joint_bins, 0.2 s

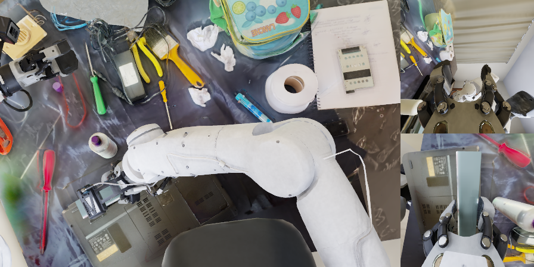R joints 18 -108 -48 -74 6 -25 15, 292 199 102, -19 47 -86, 94 35 -1, 48. L joints 32 -49 -48 -50 -54 -10 -74, 564 227 324, 32 -95 -5, -6 -7 100, 66. Camera 193 15 1286, 17 -3 -99, -15 -99 0

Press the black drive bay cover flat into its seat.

117 132 139 131 106 131 141 80 128 128 128 128 128 128 128 141
